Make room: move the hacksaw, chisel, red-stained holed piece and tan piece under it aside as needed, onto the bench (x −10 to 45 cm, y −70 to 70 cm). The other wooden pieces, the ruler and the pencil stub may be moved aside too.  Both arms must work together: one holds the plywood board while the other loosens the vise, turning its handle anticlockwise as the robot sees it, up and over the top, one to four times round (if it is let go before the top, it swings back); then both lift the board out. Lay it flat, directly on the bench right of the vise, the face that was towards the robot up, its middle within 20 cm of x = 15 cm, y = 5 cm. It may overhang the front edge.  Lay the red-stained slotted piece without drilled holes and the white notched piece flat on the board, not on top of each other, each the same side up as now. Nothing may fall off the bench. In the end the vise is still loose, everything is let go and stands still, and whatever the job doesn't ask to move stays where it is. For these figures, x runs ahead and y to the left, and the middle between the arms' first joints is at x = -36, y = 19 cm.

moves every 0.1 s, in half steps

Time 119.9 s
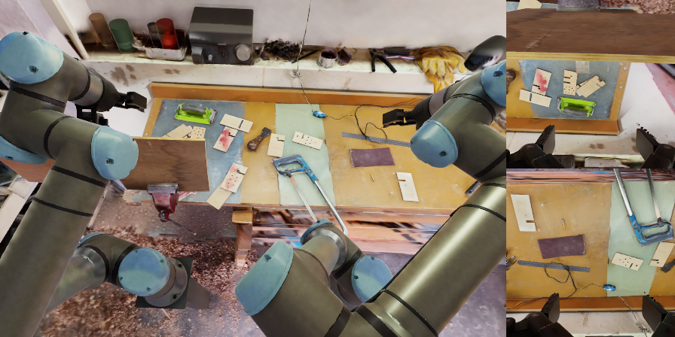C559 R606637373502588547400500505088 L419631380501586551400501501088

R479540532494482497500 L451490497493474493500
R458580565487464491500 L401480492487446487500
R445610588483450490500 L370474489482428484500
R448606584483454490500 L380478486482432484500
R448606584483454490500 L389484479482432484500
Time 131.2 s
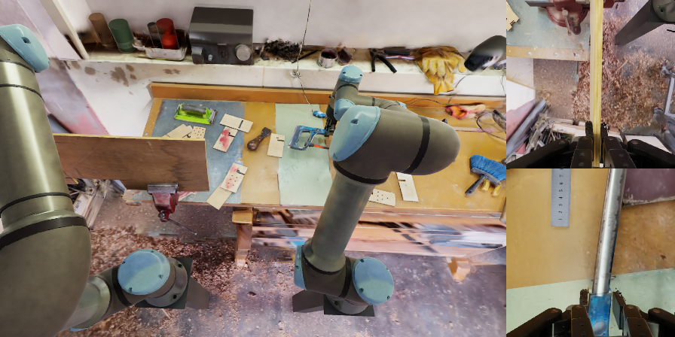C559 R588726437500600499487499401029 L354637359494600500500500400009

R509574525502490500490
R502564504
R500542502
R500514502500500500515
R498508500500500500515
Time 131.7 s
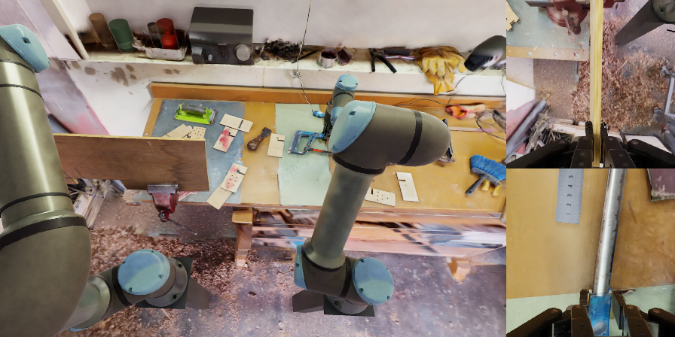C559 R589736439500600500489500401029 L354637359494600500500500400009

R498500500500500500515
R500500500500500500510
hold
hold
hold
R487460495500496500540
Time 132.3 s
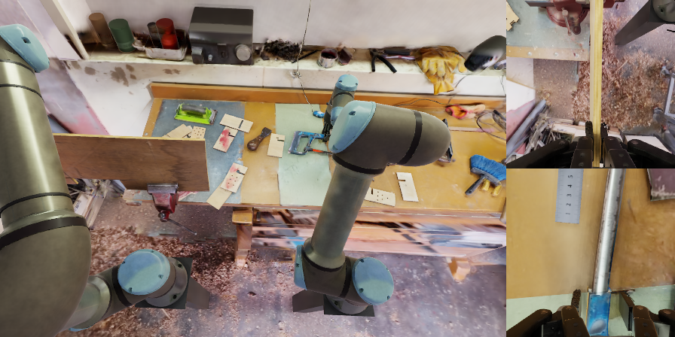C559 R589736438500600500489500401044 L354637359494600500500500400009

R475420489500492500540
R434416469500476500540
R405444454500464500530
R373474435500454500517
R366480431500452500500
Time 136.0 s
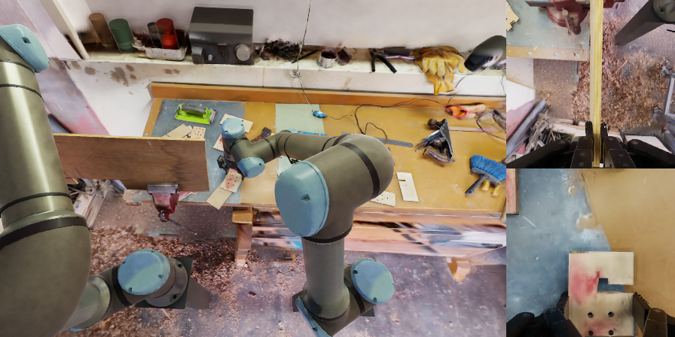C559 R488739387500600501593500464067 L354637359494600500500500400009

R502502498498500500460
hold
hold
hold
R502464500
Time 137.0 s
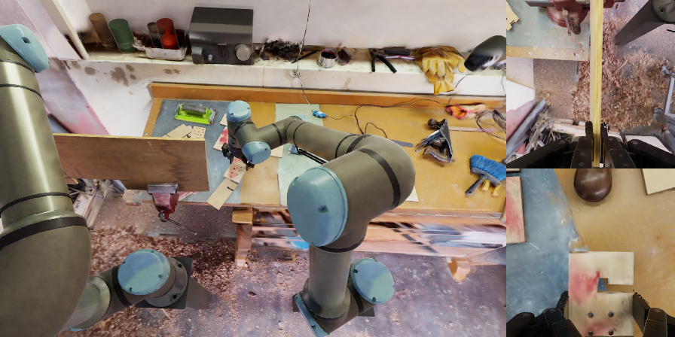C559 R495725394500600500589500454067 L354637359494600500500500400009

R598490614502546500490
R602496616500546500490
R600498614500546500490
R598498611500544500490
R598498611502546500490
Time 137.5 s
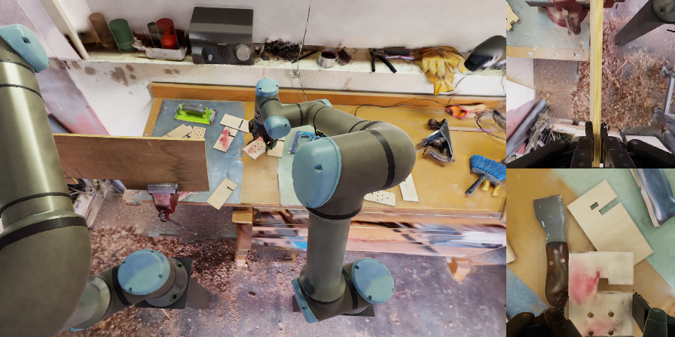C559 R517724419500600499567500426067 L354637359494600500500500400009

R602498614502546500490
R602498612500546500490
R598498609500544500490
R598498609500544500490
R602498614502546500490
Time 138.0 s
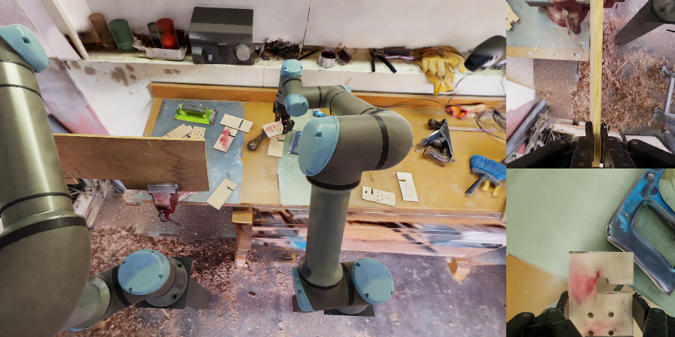C559 R540724443500600500537500407067 L354637359494600500500500400009

R607498618500548500490
R604498616500548500490
R589512597500540500490
R570526577502532500490
R539558544502518500490
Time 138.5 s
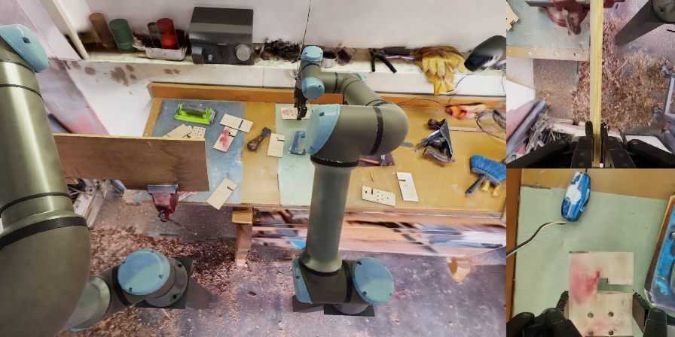C559 R558726464500600499509499400067 L354637359494600500500500400009

R523578526502510500490
R505570508
R504544502
R500514500500500500514
R500506500500500500514
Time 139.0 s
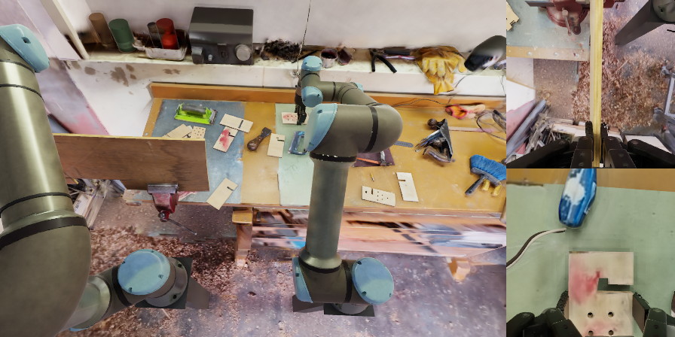C559 R561738467500600500504500400068 L354637359494600500500500400009

R500500502500500500514
R500500502500500500510
hold
hold
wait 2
R493454493500498500500
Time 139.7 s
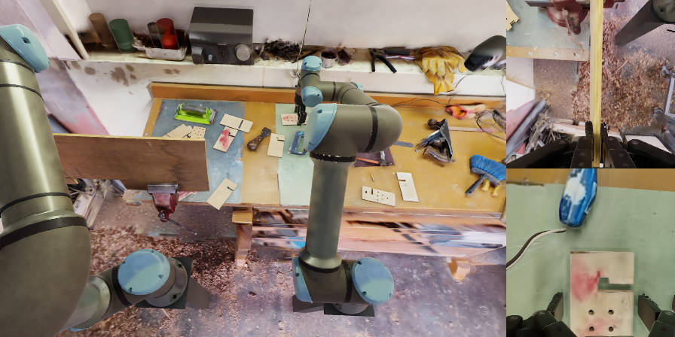C559 R561738467500600500504500400080 L354637359494600500500500400009

R486410485500496500500
R461404458500486500508
R441434436502480500508
R416468404500470500507
R404478393500468500500
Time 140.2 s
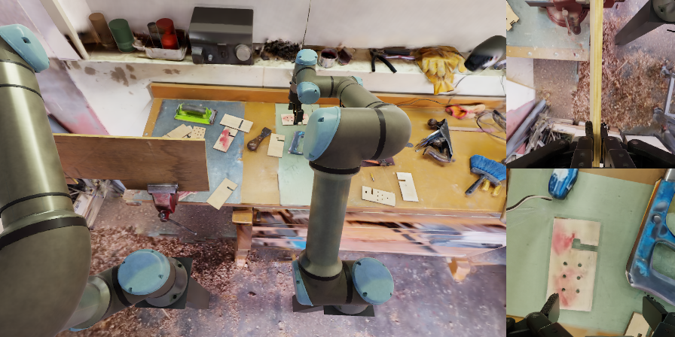C559 R552724456500600500515500401088 L354637359494600500500500400009

R398484384500466500500
R397484382502466500500
R402484388502466500500
R404486391500468500500
R404486391500468500500
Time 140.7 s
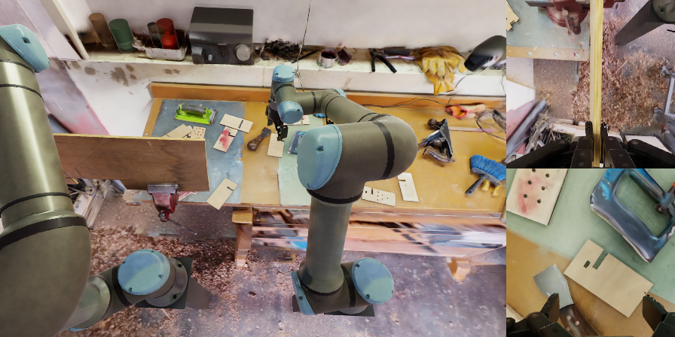C559 R529721431500600500541500409088 L354637359494600500500500400009

R402486386500466500500
R397486382500464500500
R397486382500466500500
R398486384500466500500
R398486384500466500500
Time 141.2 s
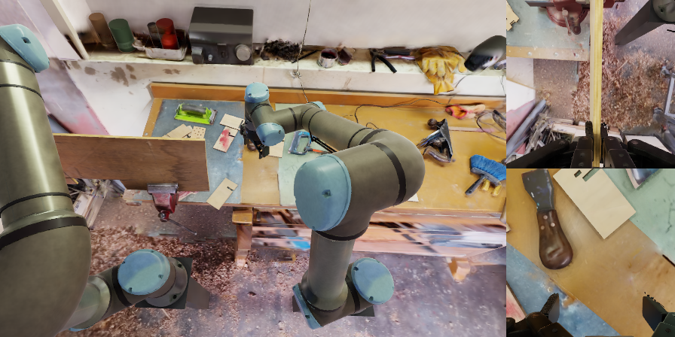C559 R504718402500600499565499424088 L354637359494600500500500400009

R402486388500466500500
R406488389500468502500
R406488389500468502500
R402488386500466500500
R434490424502478500500
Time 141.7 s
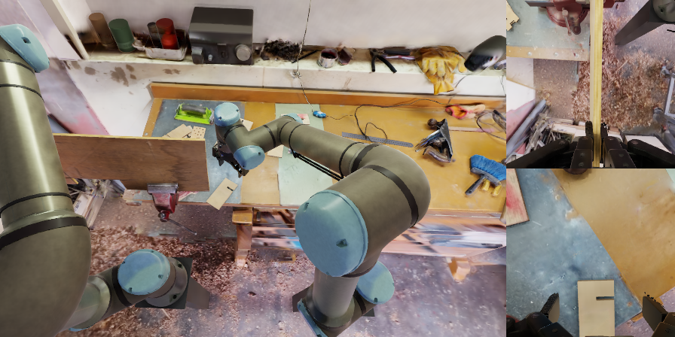C559 R483716378500600499582500443088 L354637359494600500500500400009

R472496465502490500500
hold
hold
hold
R502542498
R502586496500502500500
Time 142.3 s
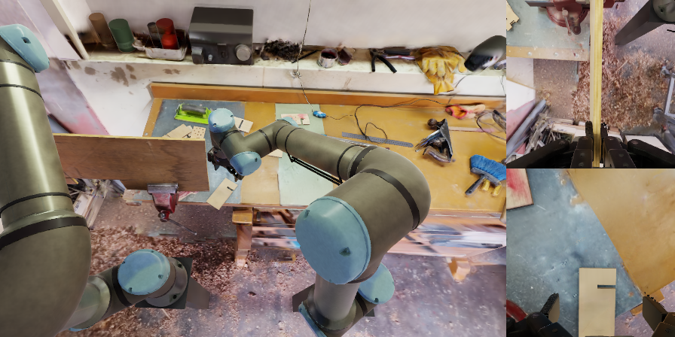C559 R481719376500600501584501445088 L354637359494600500500500400009

R502616496
R502610498
R500580498
R500554498
R500522500
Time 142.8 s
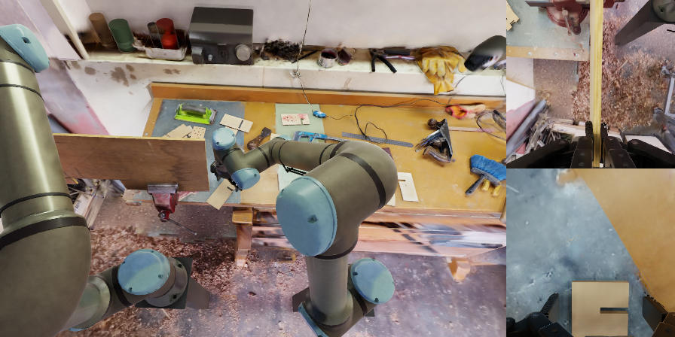C559 R481738375500600500583500444088 L354637359494600500500500400009

R500512498
R500504498498500500460
R500504498498500500460
R500502498500500500460
R500500500500500500460
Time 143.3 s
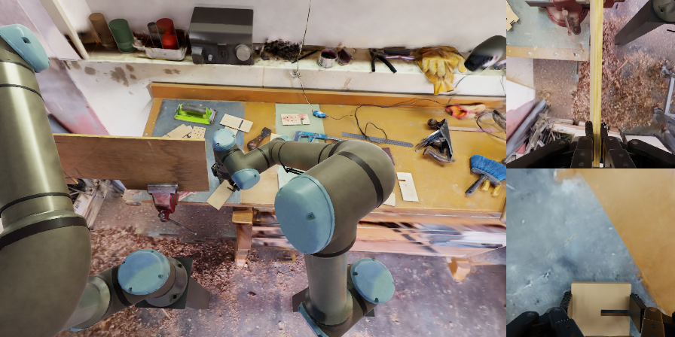C559 R481739375500600500583500444061 L354637359494600500500500400009

R500500500500500500460
R500500498498500500460
R500500500500500500460
hold
R500464502
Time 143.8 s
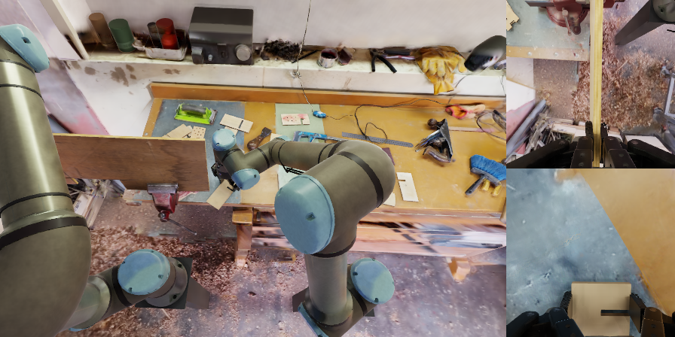C559 R481738375500600500583500444061 L354637359494600500500500400009

R502426500
R508410519500506500490
R518426538500512500490
R539460582500526500490
R554476609502534500490
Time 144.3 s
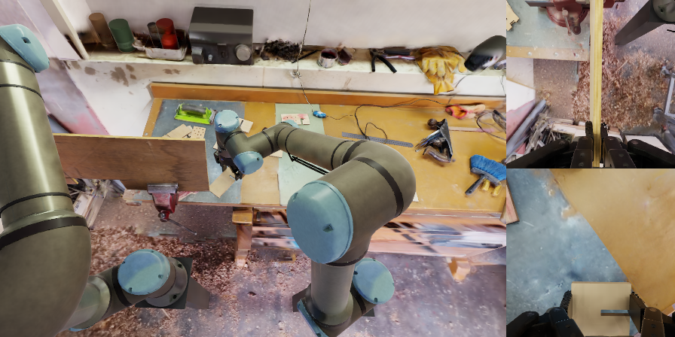C559 R486724384500600499577500436061 L354637359494600500500500400009

R566494634502540500490
R568498636500540500490
R571500639500542500490
R571500639500542500490
R568500634500542500490
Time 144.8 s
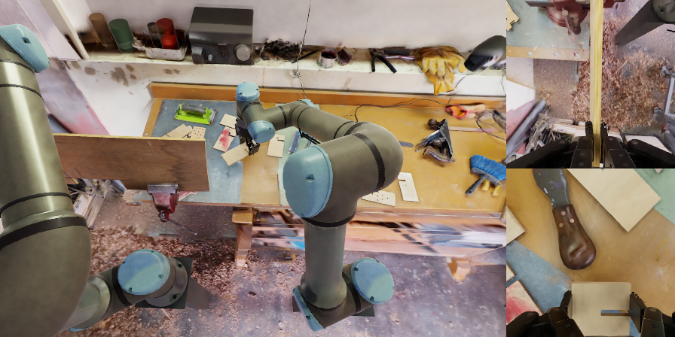C559 R499724411500600500556500417061 L354637359494600500500500400009

R566500630500540500490
R566500628500540500490
R568500634500540500490
R571500637500542500490
R571500637500542500490
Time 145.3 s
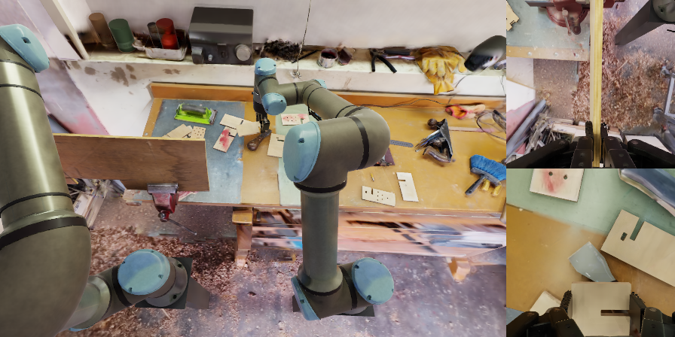C559 R516723445500600500524500403061 L354637359494600500500500400009

R571502637500542500490
R571502637500542500490
R558516615500536500490
R548528592500530500490
R527560549500516500490
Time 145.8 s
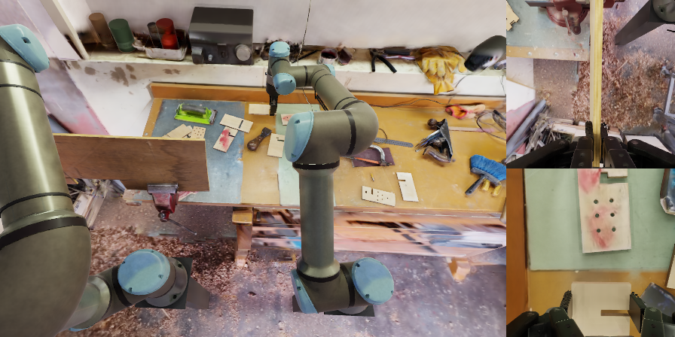C559 R529727471500600500496500400061 L354637359494600500500500400009

R515582529500508500490
R503572506
R502546502
R502518498500500500514
R502510500500500500514
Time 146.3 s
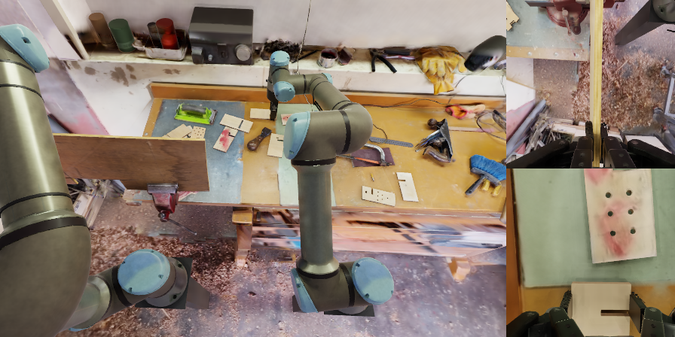C559 R530738473500600500494500400063 L354637359494600500500500400009

R502504500500500500514
R500502500500500500511
hold
hold
R499454494
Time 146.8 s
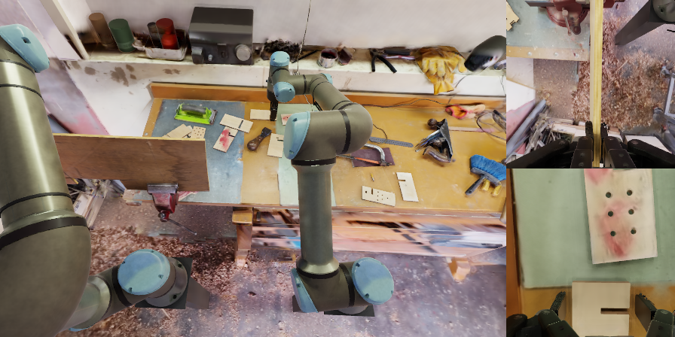C559 R530738472500600500494500400075 L354637359494600500500500400009

R497408488500498500500
R485396451507486505460
R471420419513476511460
R459456378520466514460
R454470370520462516460
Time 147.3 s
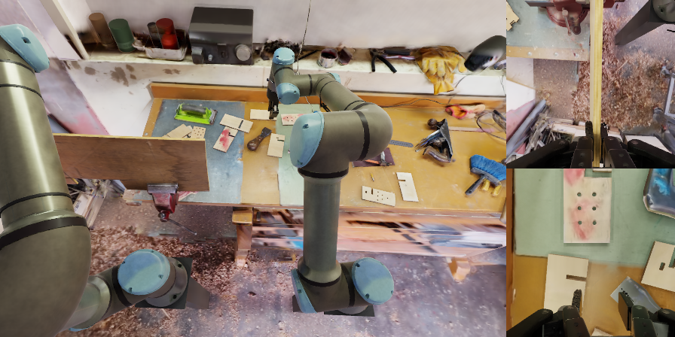C559 R525722456493599507509508401039 L354637359494600500500500400009

R451482354522458516460
R448480351522456518465
R448478345524456518480
R448480347524456518500
R450480344528458515500
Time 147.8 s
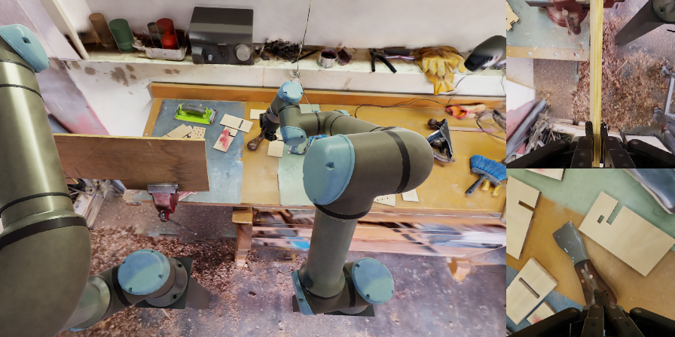C559 R514719422475595519539528412001 L354637359494600500500500400009

R450482346529458513500
R450482344533460511500
R448482347533460511500
R448480343535460510500
R448482345535460508500
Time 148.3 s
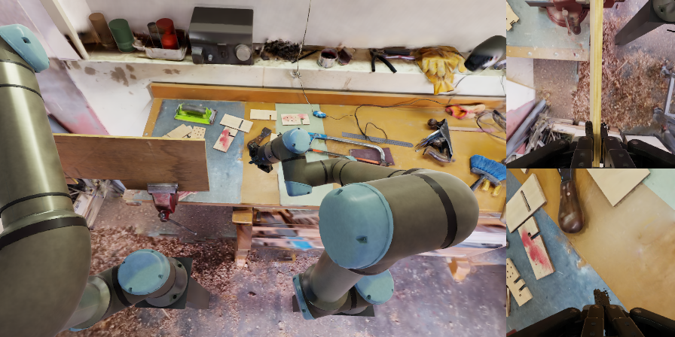C559 R504715391460586531558550435001 L354637359494600500500500400009

R447482353535464508500
R445484361533466507500
R430484365533468507500
R416484366533470505500
R398486372535474504500
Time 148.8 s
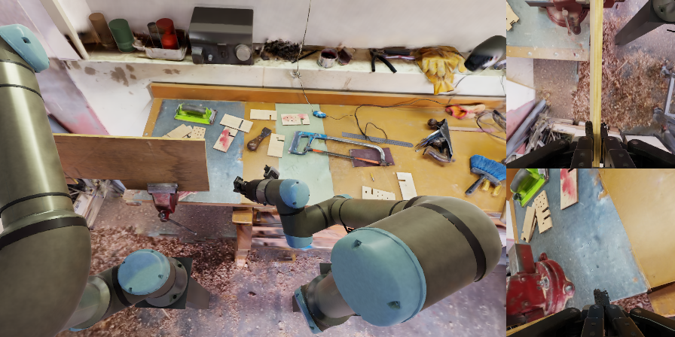C559 R487711356445573541568567472001 L354637359494600500500500400009

R393488376534476502500
R387488377534476502500
R387488377534476502500
R383488381534478502500
R384490385532478503500
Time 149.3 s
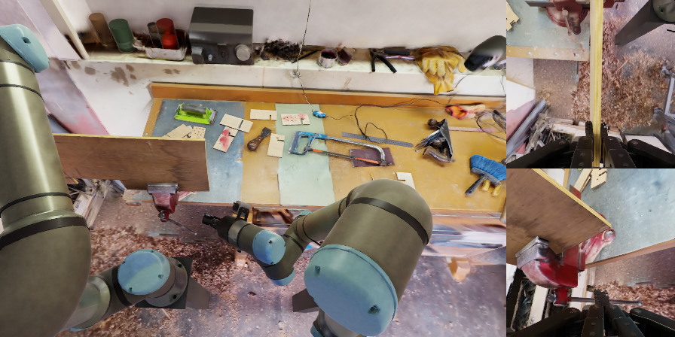C559 R462709329436559548569572504001 L354637359494600500500500400009

R388504411526482501500
R395520434522484502500
R403544474514492501500
R411558497508494501500
R414574525
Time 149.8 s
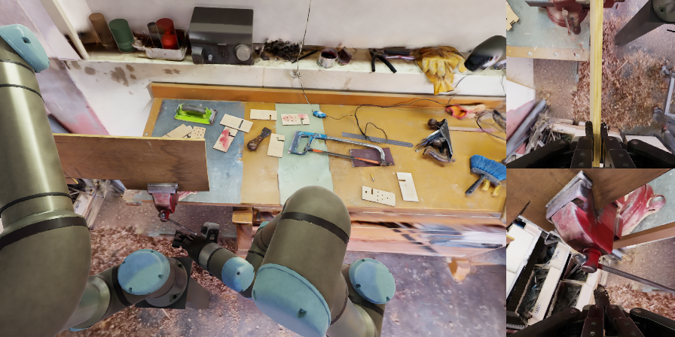C559 R439716319431553550568571519001 L354637359494600500500500400009

R415582533
R411586537
R411586535
R442552522
R475524509
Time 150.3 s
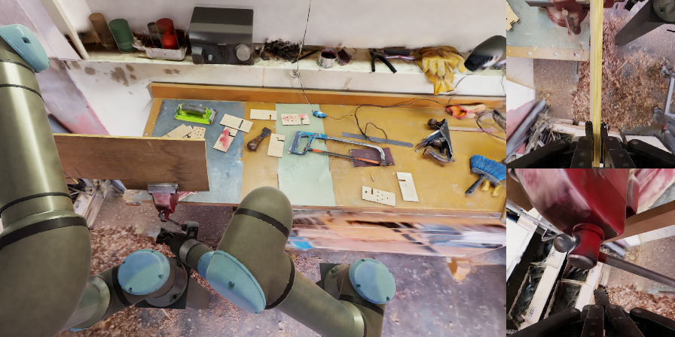C559 R422733326431552550568571520001 L354637359494600500500500400009

hold
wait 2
R519522508
R540546516
R547574529
R538582534
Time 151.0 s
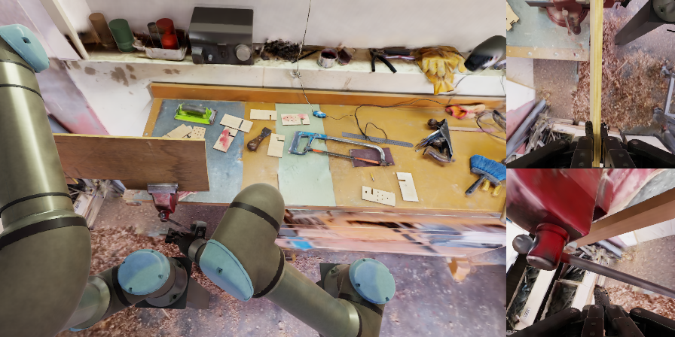C559 R428739329431552550567571520001 L354637359494600500500500400009

R509566533
R487542528
R520510516498508504500
R573500508497516506500
R615476502497522510500
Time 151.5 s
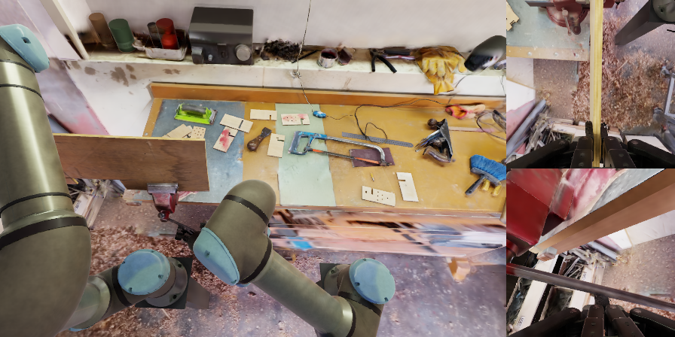C559 R434748334432551552567573516001 L354637359494600500500500400009

R617460502497522510500
R609430503497522510500
R599410504497522510500
R573386505499518510500
R555376506499514508500
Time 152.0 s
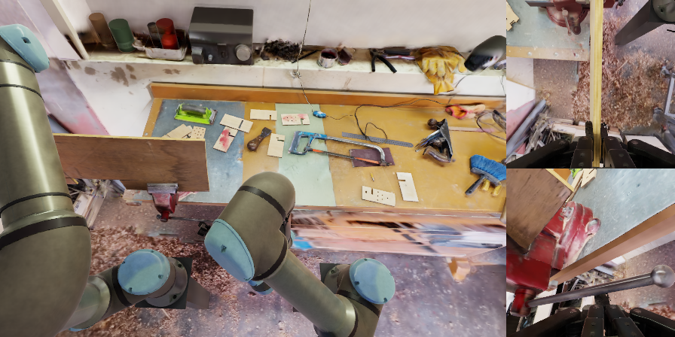C559 R458730334437547562562578503001 L354637359494600500500500400009

R521362508499508506500
R501358510498506504500
R465362508
R442372502
R406394502498498502500
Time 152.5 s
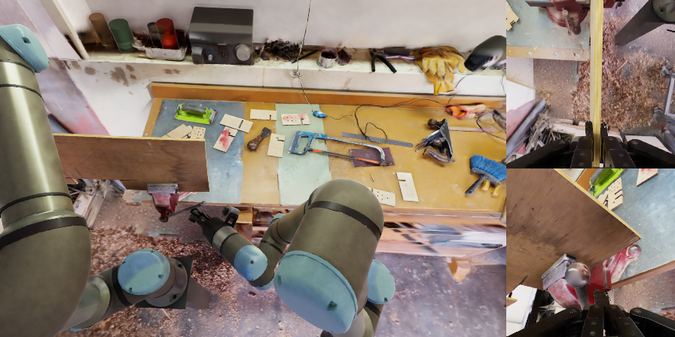C559 R453700335439547564561579501001 L354637359494600500500500400009

R391412499496496502500
R375448501492492501500
R371470499492490501500
R371506499492488501500
R377528499492488501500
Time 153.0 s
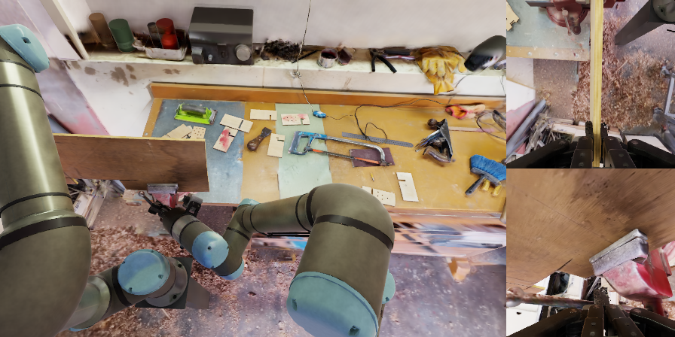C559 R425692335434549557560580500001 L354637359494600500500500400009

R446558479499486494500
R506572463507482489500
R551582448514480484500
R547578453515482486500
R542582459513484487500
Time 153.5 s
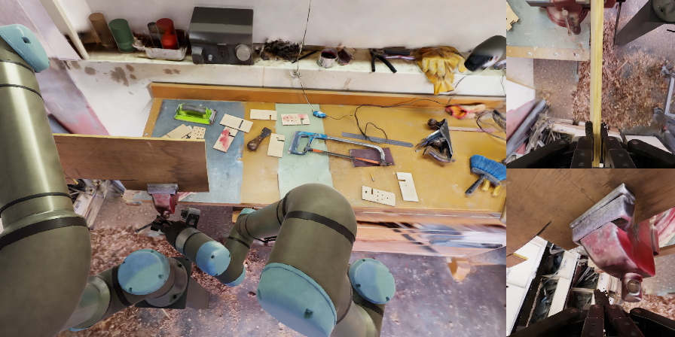C559 R427708327431551551566574514001 L354637359494600500500500400009

R538588464511486489500
R520594482505490493500
R506598497
R493604511
R491606513
